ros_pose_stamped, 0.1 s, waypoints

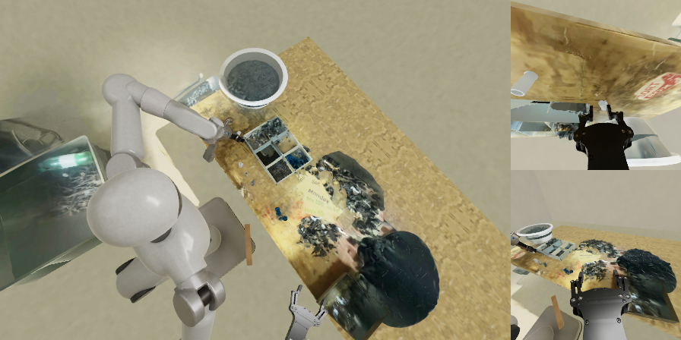R 259 -414 252, 88 40 -26, 42 -91 2, 71. L 418 248 28, 43 10 -90, -25 97 -1, 33. Camera 212 -193 1046, 17 24 -96, 82 -57 0
right_pose: {position: {x: 0.2594, y: -0.4144, z: 0.2522}, orientation: {x: -0.775, y: -0.176, z: -0.594, w: 0.124}}
right_gripper: {position: 0.0706}
left_pose: {position: {x: 0.4179, y: 0.2478, z: 0.0284}, orientation: {x: -0.123, y: 0.966, z: 0.024, w: 0.228}}
left_gripper: {position: 0.0332}

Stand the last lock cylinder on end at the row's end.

left_pose: {position: {x: 0.4146, y: 0.2502, z: 0.0283}, orientation: {x: -0.127, y: 0.961, z: 0.026, w: 0.245}}
left_gripper: {position: 0.0296}
